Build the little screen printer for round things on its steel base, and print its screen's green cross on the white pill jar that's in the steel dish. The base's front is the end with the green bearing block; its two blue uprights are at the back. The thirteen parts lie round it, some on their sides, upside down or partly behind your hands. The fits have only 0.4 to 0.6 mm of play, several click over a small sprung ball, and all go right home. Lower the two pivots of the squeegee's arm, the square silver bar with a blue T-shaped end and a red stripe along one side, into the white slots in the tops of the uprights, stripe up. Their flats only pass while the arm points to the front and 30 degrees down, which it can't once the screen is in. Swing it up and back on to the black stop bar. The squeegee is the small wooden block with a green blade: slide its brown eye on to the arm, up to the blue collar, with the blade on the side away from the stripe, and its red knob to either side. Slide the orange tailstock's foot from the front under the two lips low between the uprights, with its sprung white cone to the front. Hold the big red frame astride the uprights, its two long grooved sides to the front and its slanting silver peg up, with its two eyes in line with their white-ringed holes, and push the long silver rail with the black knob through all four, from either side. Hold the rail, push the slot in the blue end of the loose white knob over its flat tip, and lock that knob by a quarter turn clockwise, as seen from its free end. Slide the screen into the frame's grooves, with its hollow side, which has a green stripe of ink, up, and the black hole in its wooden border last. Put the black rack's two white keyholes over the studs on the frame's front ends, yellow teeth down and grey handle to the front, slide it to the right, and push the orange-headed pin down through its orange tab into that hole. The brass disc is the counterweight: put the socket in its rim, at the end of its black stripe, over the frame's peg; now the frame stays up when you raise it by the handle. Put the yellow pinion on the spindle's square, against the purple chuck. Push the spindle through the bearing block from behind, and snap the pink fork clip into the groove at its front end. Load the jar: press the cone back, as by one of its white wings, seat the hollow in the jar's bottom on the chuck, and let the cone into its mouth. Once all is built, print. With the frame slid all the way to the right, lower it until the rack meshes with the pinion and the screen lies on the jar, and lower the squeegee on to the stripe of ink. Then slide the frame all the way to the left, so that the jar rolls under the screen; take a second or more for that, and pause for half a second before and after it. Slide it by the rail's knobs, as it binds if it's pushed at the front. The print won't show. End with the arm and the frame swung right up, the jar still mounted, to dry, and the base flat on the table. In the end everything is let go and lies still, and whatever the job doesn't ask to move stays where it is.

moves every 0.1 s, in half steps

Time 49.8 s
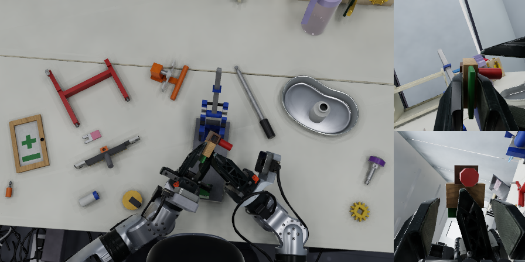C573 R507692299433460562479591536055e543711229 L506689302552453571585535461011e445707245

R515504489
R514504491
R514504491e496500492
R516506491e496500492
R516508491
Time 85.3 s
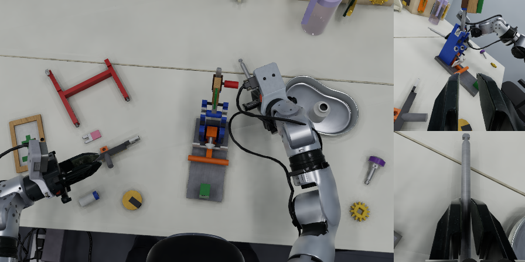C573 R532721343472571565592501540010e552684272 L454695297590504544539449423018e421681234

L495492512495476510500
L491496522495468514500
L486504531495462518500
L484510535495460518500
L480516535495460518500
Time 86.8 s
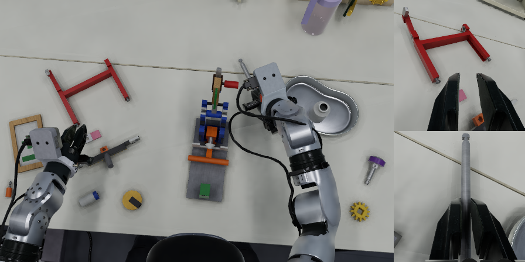C573 R532721343472571565592501540010e552684272 L439710319515540590596472497018e423686234

L474544531489460523500
L471548529489460523500
L471544529489462523500
L481532519491476516500
L485526515493478514500
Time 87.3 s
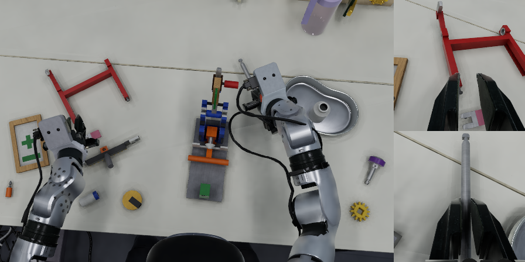C573 R532721343472571565592501540010e552684272 L433718326485547587596485525018e428693243

L487524515493478514500
L489520519495480514500
L493516512497486512500
L495512512497488512500
L499508514499488510500
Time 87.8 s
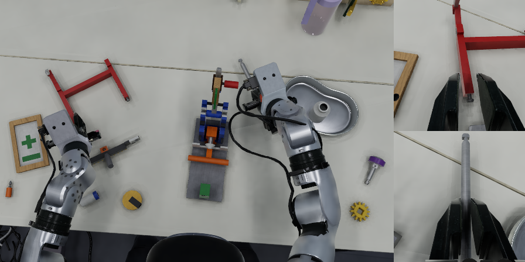C573 R532721343472571565592501540010e552684272 L430722328470549582592492539018e431696248

L497506516499488510500
L499508514499488510500
L497506514499488512500
L501504512499490510500
L504498508500496508500
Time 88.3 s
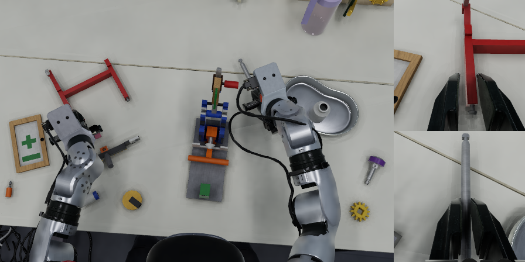C573 R532721343472571565592501540010e552684272 L428724330459549577588498548018e434697252

L508496506
L510494505
L510494507
L510494505
L508494506
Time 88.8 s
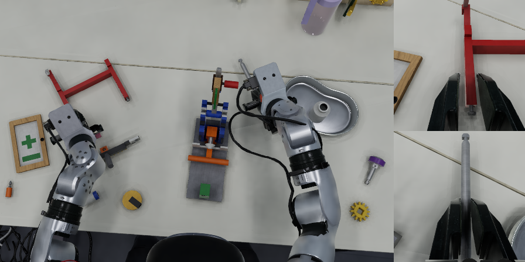C573 R532721343472571565592501540010e552684272 L428724331458548577588499548018e435698252

L506496504
L504496504
L504498502
hold
hold
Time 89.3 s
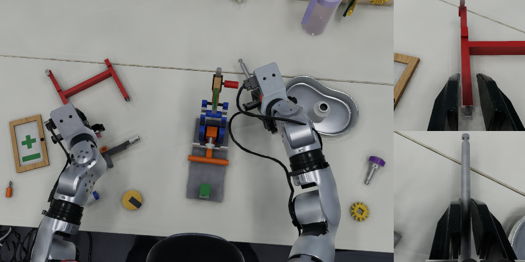C573 R532721343472571565592501540010e552684272 L429724331459547578588499547018e435698253

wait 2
L493508512
L485514523
L475522529
L473526527498496500500
L477522523
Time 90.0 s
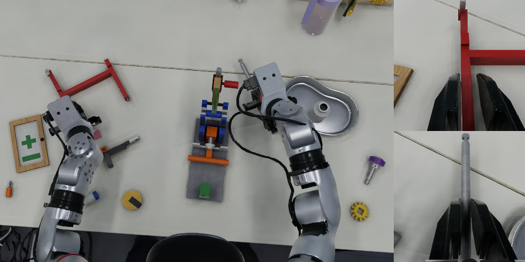C573 R532721343472571565592501540010e552684272 L426726337458547578588499548018e437697257

L483518517
L486512509
L490510506
L494506504
L496504506
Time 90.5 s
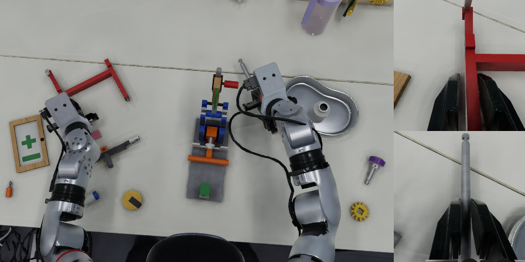C573 R532721343472571565592501540010e552684272 L424729339458548577587499549018e439697259

L498502504
hold
L500500500502500500482
L500500500500500500482
L500500500500500500491
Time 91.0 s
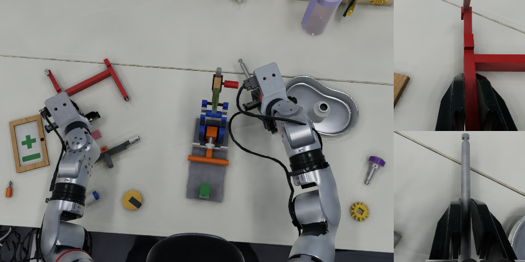C573 R532721343472571565592501540010e552684272 L424729339457548577587499549010e439696260

L500500500500500500491
L500500500500500500491
L500492500
L500484500
L500464500
L498446498
L498458498
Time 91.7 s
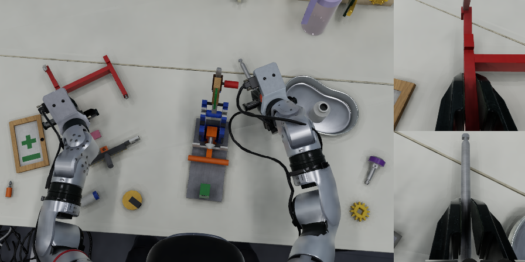C573 R532721343472571565592501540010e552684272 L424723339458547577588501548010e437695259

L500480500
L496496498
L494496498
L494494500
L494494500
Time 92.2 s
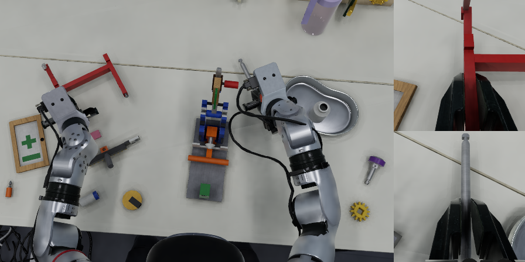C573 R532721343472571565592501540010e552684272 L425722339458548577588500548010e437695259

L496496500
L498496500
hold
hold
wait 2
L504482492500508500491
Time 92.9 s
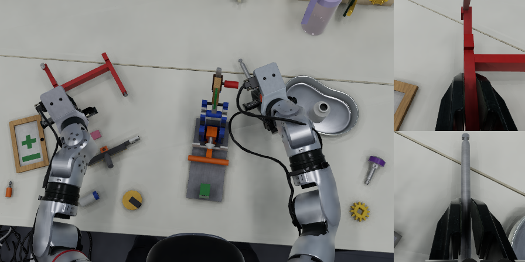C573 R532721343472571565592501540010e552684272 L424721339458547577588499548010e436694259

L509466484500514500491
L526450469500522500491
L542446458500526500491
L548444454500528500491
R500494498502496500490 L554446453500528498491
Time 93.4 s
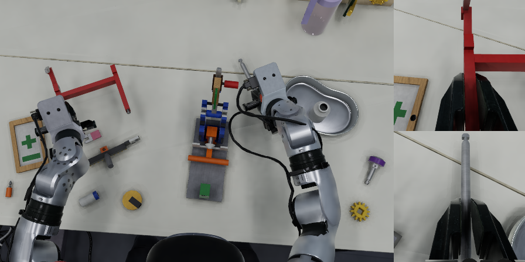C573 R532721343472570565592500540010e553684272 L429711330470548583594502533010e428691251

R502486496502490498490 L558452453502528498491
R500482494504486498490 L558456451502528498491
R501484484504480496490 L560460453502526500491
R501482478504476496490 L564464455500524500491
R505486474504472496490 L566470455500524500491
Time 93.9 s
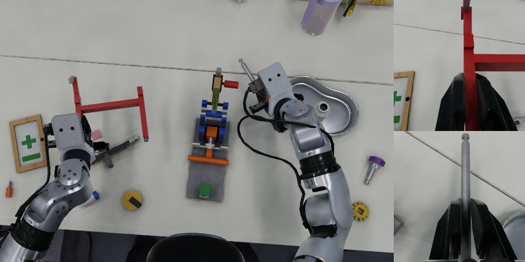C573 R533716341465569563586497551010e557682271 L443702320488547587599502513010e424687244

R502492470504472496490 L568480457500524500491
R506494470506472496490 L570488458500522500491
R504496470506472496490 L572494462498520500491
R506496470506472496490 L576506466496520500491
R508496468506472494490 L581514470496518500491
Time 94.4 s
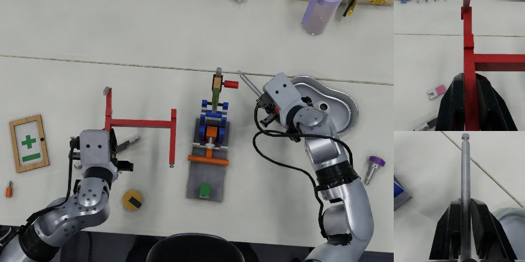C573 R535714334454568558574492567010e564681266 L459698312502546589600503496010e425688245

R510496467506472494490 L579520472496516500491
R508498466506472496490 L577528476494512500491
R508498466504472496490 L577536482494508500491
R510498467504472496490 L574538488
R510498467506472496490 L568548497
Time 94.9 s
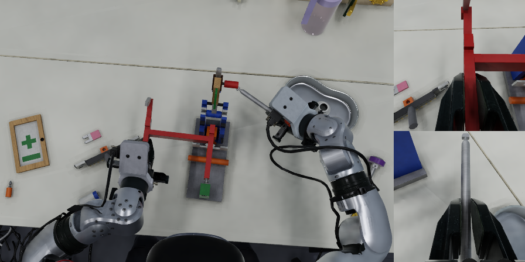C573 R537712327445567550557487581010e570679261 L477703308510547588599501488010e433696252

R512500465506474496490 L560554503
R510500469506476496490 L552554507
R507500480504484498490 L536538506
R511500473504478498490 L520522503
R514500467504474496490 L510510499
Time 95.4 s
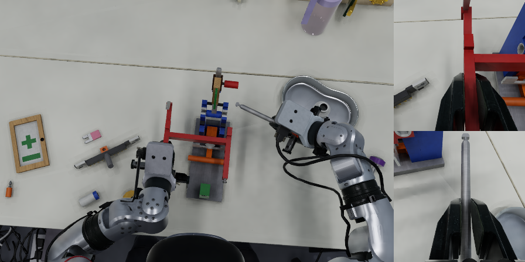C573 R539712321438567541541482589010e573678257 L484710310508548587599504489010e442702254

R515500471506478496490 L508504498
R513500475506480496490 L508502498
R511502477504480496490 L508502498
R511498479504482496490 L508504498e512512491
R511500481504486498490 L506502498e512510491
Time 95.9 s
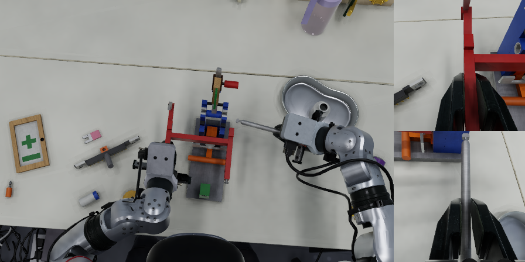C573 R540711315434568533524478594010e574677255 L485711309509548587599503488010e443702254

R507502484504484498490
R501500486504480498490
R501500486506478496490
R499500490504484498490
R502502496502494498490
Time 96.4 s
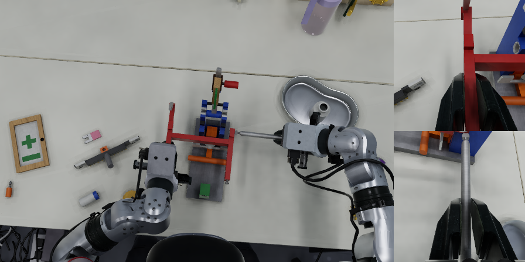C573 R539711312431568525510474596010e574677255 L485711309509548587599503488010e443703253

R504504500
R504504500
R504502500
R504502500
R504502500
R504502500
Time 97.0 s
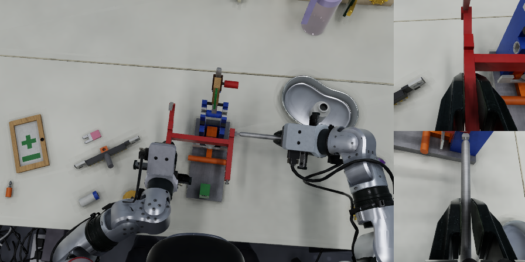C573 R539711312432568525509474596010e574677255 L485711309509548587599503488010e443703253

hold
hold
hold
R500500500 L496506502
R496500500500502502490 L494510506
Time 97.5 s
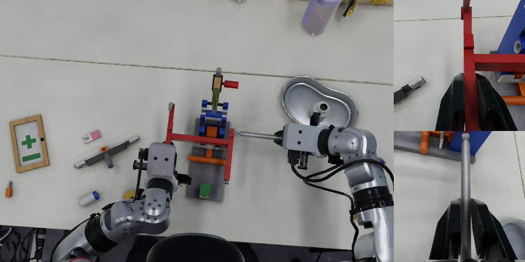C573 R540711312432568526510474596010e574677255 L485711309508548587599503489010e443703253

L492508506
R496498500 L490508508
R496498500 L488510509500498498491
L488508509
R496498500 L492506506
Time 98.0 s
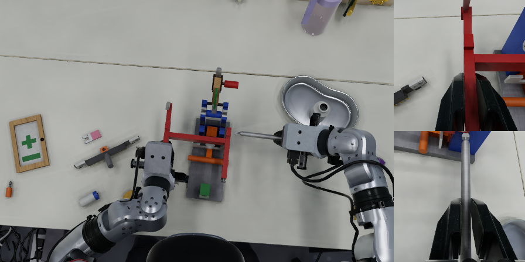C573 R539712312432568526511474596010e574677255 L484713311509548587599502489010e442703252

L496506504
L496506502
L498504500
hold
hold
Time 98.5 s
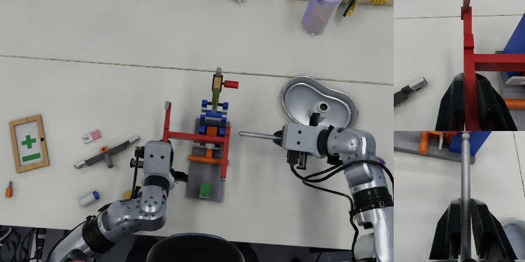C573 R539711312431568526511474596010e574677255 L483713311509548587599502489010e442703251

hold
hold
L498502500
L500504502
R496500500 L500502500
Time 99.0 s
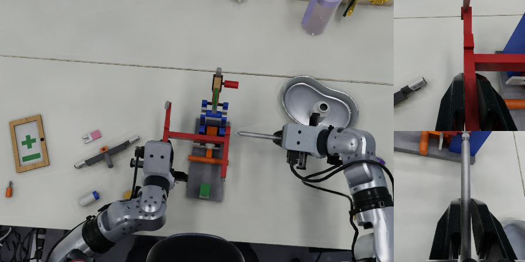C573 R539711312431568526511474596010e574677255 L484714311509548587599501489010e442703251

R492500500 L500502500
R490500501
R492500500
R492502500
R492502500
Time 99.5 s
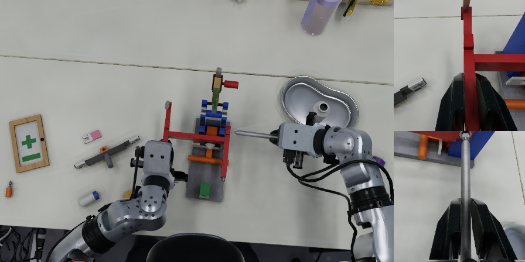C573 R537711313431567527511474596010e574677255 L484714311509548587599501489010e442703251

R492502500
R494502500
R492504500
R490504501
R490502501
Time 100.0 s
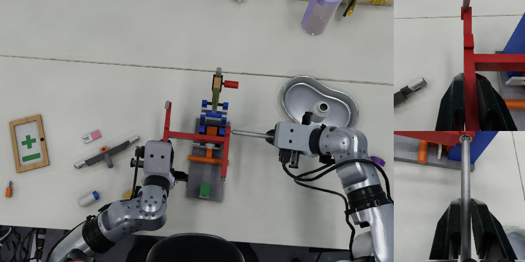C573 R535711313431567526512474596010e574677255 L484714311509548588599502489010e442703251

R492502500
R492502500
R492502500
R492502500
R492502500
